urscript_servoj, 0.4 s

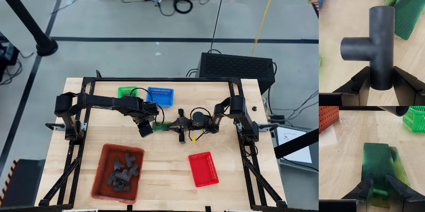R joints -11 124 27 80 -10 -3, 53 -39 26, 2 96 -29, 100 -1 1, 13. L joints 7 105 78 -56 -5 -18, 56 101 94, 11 -12 -99, -90 -43 -4, 23. Camera -297 13 1031, 43 0 -90, 1 -100 0
servoj([-0.1969, 2.1724, 0.4682, 1.3917, -0.1702, -0.0555]) # right
rq_move(213) # right
servoj([0.1192, 1.8293, 1.3643, -0.9732, -0.0877, -0.3202]) # left
rq_move(182) # left

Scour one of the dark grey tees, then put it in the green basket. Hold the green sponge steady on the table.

servoj([-0.1959, 2.1609, 0.4702, 1.3518, -0.1677, -0.0545]) # right
rq_move(216) # right
servoj([0.5065, 1.7482, 1.4010, -1.2154, 0.1740, 0.2811]) # left
rq_move(255) # left
